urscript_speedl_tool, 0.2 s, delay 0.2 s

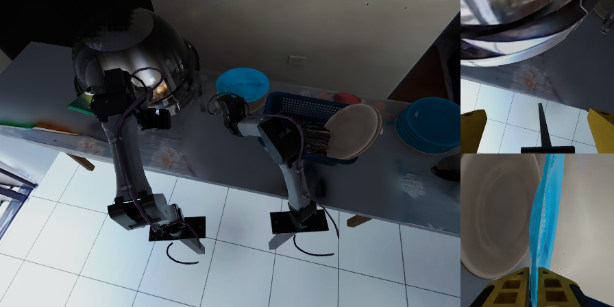R 29 826 706, 20 38 90, 1 -92 38, 4. L -269 624 449, 0 89 45, 100 -2 4, 93. Camera 934, -1 88 47, 100 2 0

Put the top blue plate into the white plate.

speedl(in_tool([-0.002, -0.090, 0.031, 0.03, 0.00, 0.03]), a=5) # right
rq_move(255) # right
speedl(in_tool([0.000, 0.000, 0.000, 0.00, 0.00, 0.00]), a=5) # left
rq_move(0) # left
